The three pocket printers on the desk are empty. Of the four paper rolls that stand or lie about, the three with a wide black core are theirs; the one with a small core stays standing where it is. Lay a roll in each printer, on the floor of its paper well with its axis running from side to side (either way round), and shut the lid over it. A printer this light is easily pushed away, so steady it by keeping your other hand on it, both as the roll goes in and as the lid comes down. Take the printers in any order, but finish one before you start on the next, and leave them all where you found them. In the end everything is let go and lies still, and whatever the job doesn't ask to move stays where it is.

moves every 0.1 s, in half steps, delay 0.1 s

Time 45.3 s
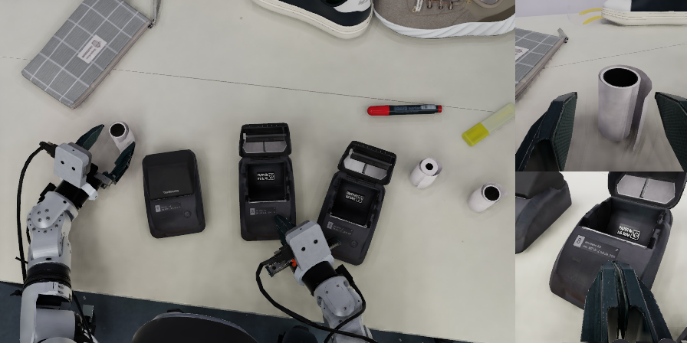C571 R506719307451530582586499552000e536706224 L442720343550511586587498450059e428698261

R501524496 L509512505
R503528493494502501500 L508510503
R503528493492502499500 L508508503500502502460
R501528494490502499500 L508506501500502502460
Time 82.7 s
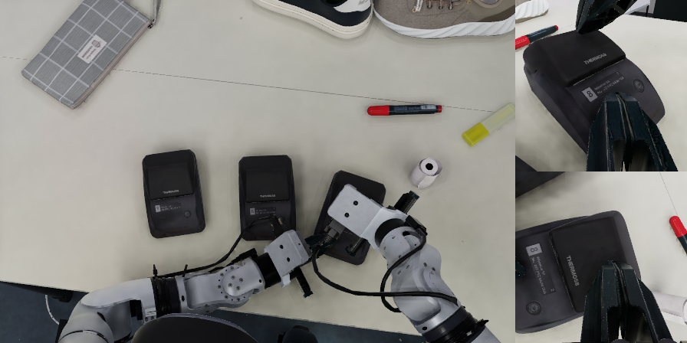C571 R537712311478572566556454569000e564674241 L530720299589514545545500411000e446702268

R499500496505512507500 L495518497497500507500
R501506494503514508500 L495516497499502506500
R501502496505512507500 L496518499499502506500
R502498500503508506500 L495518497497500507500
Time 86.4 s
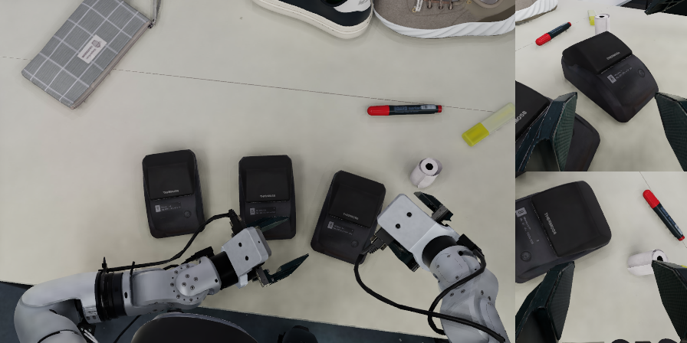C571 R551701305478570568565458564059e566665229 L514711296587522543544501410059e429694269

R507490505 L503476506503500492500
R507490505 L503476506503500492500
R507494503 L505480503503500493500
R505494503 L504486501
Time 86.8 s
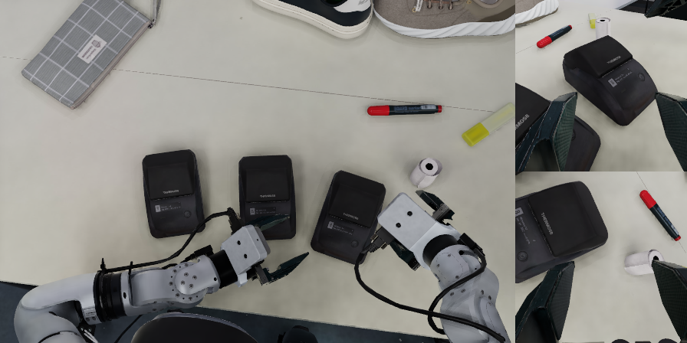C571 R551700305480570569564456563059e566665229 L514709297588520543544500410059e429695268

R502498502 L502492502
L500496502
hold
hold
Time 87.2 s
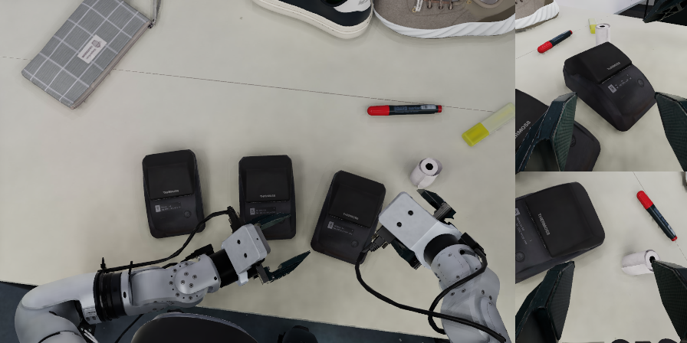C571 R552700305480569569564456563059e566665229 L514708297588518544544500410059e429695268

hold
hold
hold
hold
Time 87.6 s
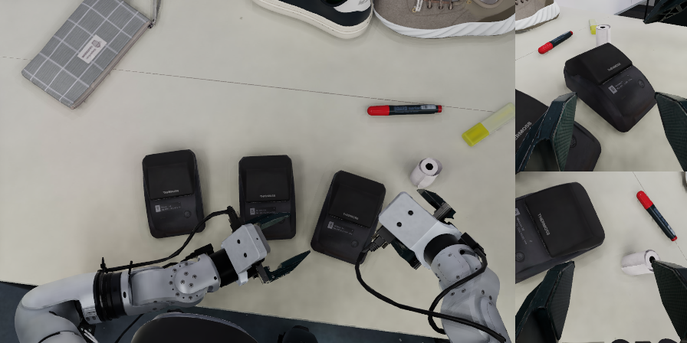C571 R552700305480569569564456563059e566665229 L514708297588518544544500410059e429695268

hold
hold
hold
hold
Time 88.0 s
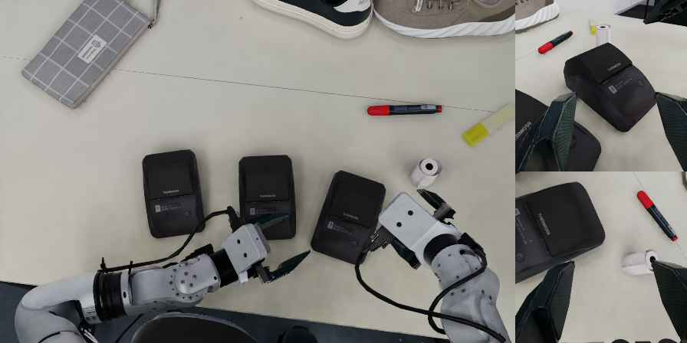C571 R551700305480569569564456563059e566665229 L514708297588518544544500410059e429695268

hold
hold
hold
hold
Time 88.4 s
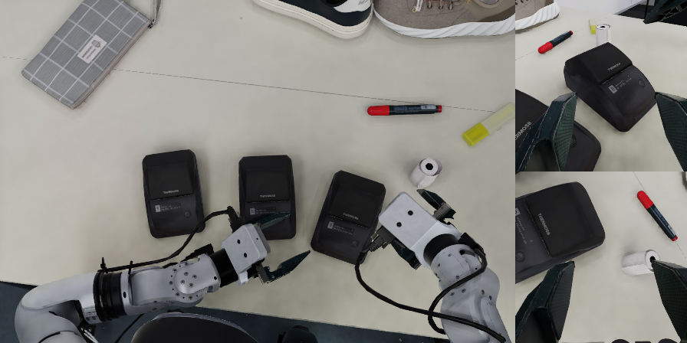C571 R551700305480569569564456563059e566665229 L514708297588518544544500410059e429695268

done
